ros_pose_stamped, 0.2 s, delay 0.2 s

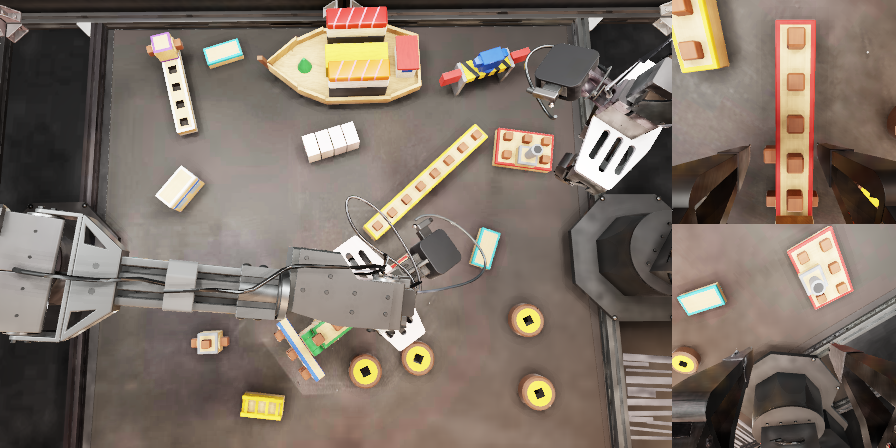R 125 -296 174, 0 1 -100, 82 -58 0, 58. L -48 -32 67, 4 -5 -100, -82 -57 0, 51. Camera -29 15 697, 13 0 -99, -1 -100 0
right_pose: {position: {x: 0.1252, y: -0.2958, z: 0.1743}, orientation: {x: -0.888, y: -0.460, z: -0.001, w: 0.003}}
right_gripper: {position: 0.0579}
left_pose: {position: {x: -0.0482, y: -0.0325, z: 0.0666}, orientation: {x: 0.885, y: -0.464, z: 0.028, w: 0.012}}
left_gripper: {position: 0.0512}

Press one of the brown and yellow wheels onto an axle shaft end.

right_pose: {position: {x: 0.1252, y: -0.2959, z: 0.1744}, orientation: {x: -0.888, y: -0.460, z: -0.002, w: 0.002}}
right_gripper: {position: 0.0585}
left_pose: {position: {x: -0.0527, y: -0.0387, z: 0.0575}, orientation: {x: 0.885, y: -0.463, z: 0.031, w: 0.019}}
left_gripper: {position: 0.0520}
